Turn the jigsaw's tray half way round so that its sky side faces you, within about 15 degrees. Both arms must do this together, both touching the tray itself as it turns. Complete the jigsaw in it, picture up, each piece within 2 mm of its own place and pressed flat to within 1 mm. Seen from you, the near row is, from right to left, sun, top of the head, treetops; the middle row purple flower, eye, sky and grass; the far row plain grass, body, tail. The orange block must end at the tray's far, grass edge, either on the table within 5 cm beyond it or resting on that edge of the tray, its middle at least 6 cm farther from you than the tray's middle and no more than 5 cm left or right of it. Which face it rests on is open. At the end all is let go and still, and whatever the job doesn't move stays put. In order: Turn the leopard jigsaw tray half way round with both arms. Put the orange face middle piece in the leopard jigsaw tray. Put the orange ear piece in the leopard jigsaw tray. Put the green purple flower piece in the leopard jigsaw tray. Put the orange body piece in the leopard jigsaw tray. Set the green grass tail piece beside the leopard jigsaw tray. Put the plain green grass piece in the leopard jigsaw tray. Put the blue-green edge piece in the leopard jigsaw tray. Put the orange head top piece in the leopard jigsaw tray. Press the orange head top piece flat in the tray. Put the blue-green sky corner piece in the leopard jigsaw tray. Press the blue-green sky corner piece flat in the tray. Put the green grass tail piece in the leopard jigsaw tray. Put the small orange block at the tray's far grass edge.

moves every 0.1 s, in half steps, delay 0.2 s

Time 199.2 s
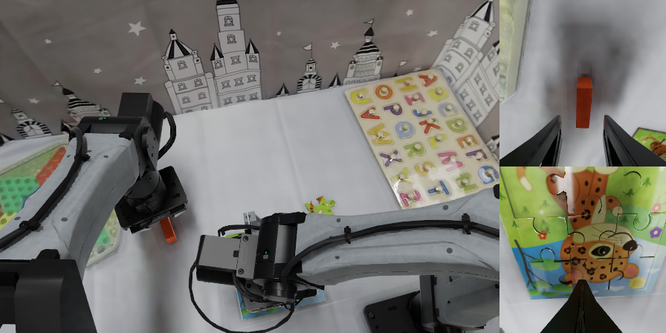C564 R509666278502600500598498521000 L461659306500600498590501544041

R492480500
R489480502
R489480502
R492482500
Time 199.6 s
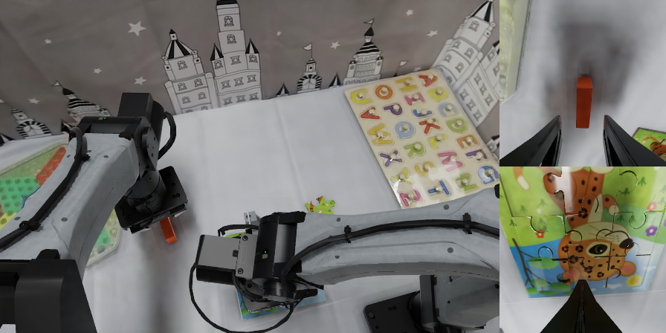C564 R510666278503600499598497521000 L461659306500600498590501544041

R496488501
R500494500
hold
hold
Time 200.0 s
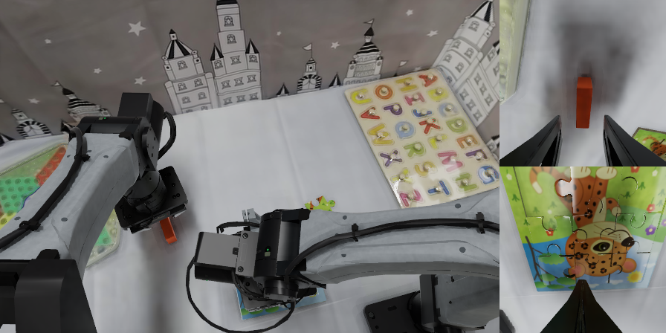C564 R508663278501600500598499521000 L461659306500600498590501544041

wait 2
R498496500
R498492500
R498492500500494500500
R500494498500490500500
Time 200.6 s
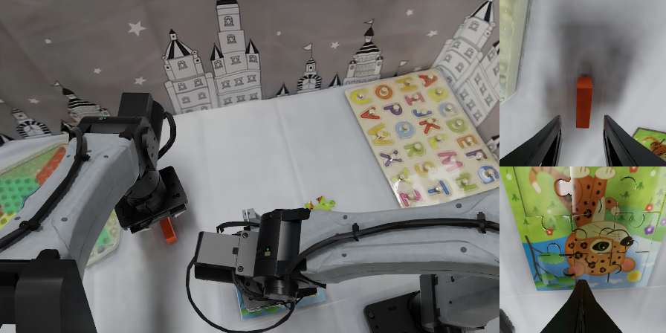C564 R508663278501600500598499521000 L461659306500600498590501544041

R502498492500466500500
R503500488500444500500
R502500484500418500500
R500500480500400500500
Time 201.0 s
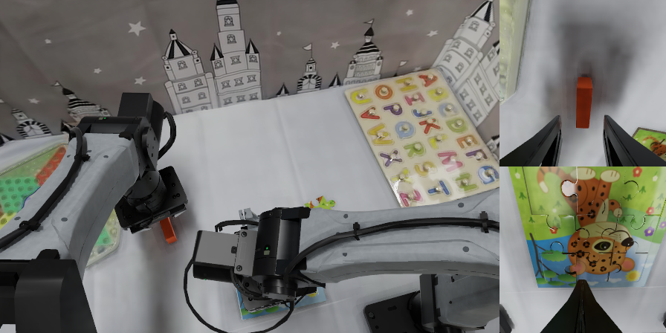C564 R508662278501600500596499527000 L461659306500600498590501544041

R501500476500390500500
R501500476500384500500
R501500478500382500500
R501502478500380500500
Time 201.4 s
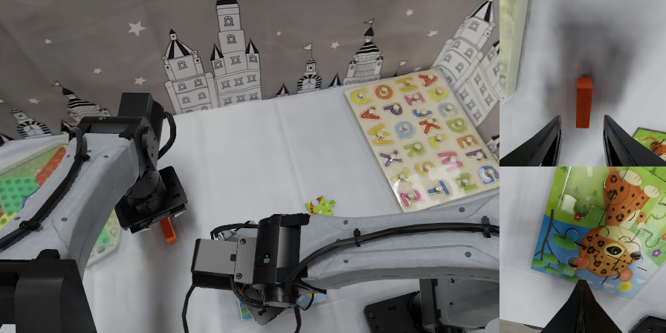C564 R508662276501600500576500565000 L461659306500600498590501544041

R499502477500380500500
R499500475500380500500
R498508479500394500500
R500514482500408500500
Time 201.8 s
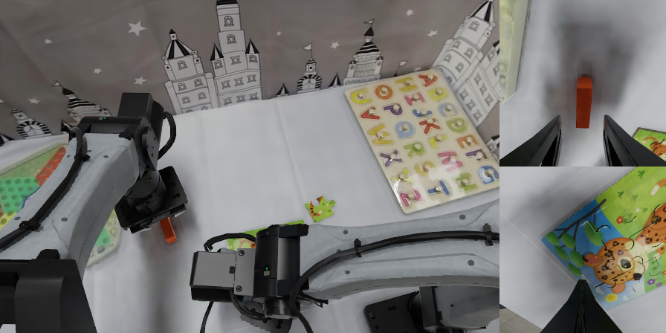C564 R508662273501600500530500595000 L461659306500600498590501544041

R499524487500436500500
R500534490500458500500
R501534494500474500500
R507532495501484496500
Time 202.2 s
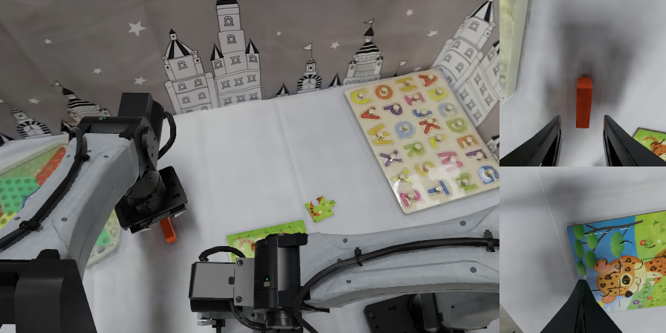C564 R507662271500600500491500600000 L461659306500600498590501544041

R505524495501490496500
R505522495501492496500
R507520495501494496500
R508520493501494496500
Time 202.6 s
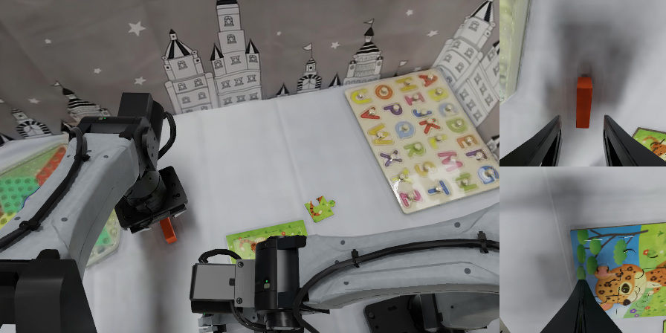C564 R507664271499600500484500599000 L461659306500600498590501544041

R509518496
R507512497
R502504500
hold
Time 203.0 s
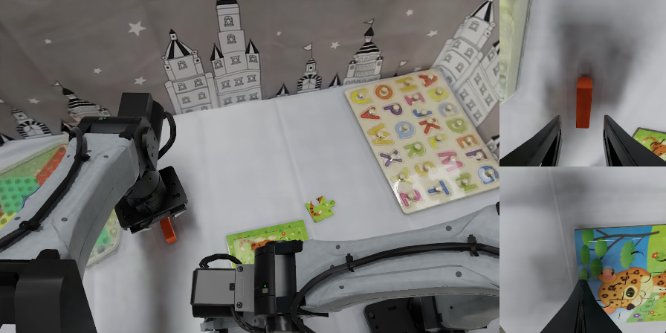C564 R508666270501600500482500598000 L461659306500600498590501544041

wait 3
R503506497
R503514495
R503516495
R500512498
